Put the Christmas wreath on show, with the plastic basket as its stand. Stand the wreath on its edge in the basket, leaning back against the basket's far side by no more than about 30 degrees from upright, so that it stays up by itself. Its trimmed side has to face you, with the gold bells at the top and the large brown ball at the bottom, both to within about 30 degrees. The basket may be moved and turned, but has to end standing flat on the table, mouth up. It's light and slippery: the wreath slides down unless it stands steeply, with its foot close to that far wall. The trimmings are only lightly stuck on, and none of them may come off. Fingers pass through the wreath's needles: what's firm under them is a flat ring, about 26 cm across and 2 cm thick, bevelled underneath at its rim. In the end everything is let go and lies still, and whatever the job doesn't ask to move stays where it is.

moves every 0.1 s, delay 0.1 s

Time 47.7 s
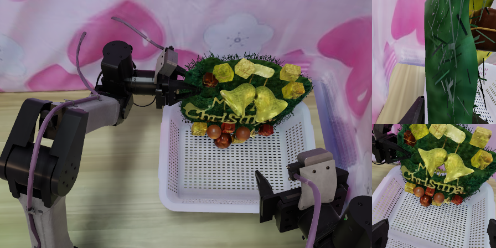C569 R546640282475549584596503527089 L511669336600500496496474404024

hold
hold
hold
hold
L500499500500500500512
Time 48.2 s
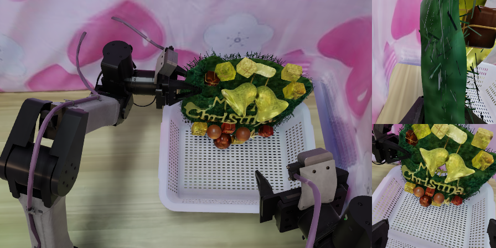C569 R546640282475549584596503527089 L511669336600500496496474404023

L500499500500500500512
L500500500500500500507
hold
hold
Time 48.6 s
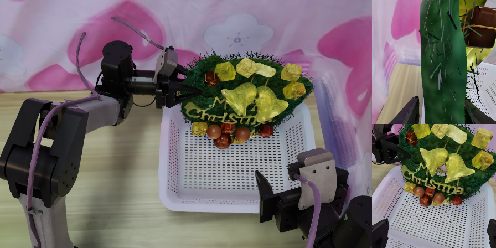C569 R546640282475549584596503527089 L511669336600500496496474404034

hold
L494499500500498500510
L488499501500495500510
L476499502500492500507
L465496504501489500500
L457486504503487500500
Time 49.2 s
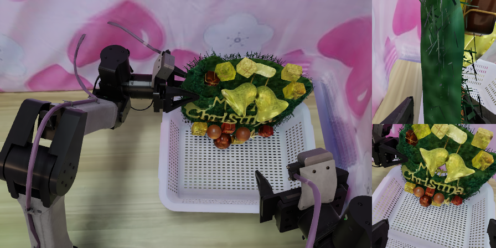C569 R546640282475549584596503527089 L507672335600501499499471404045

L456479500504487499500
L460474491504488499514
L465474486504489499514
L472476485503491500508
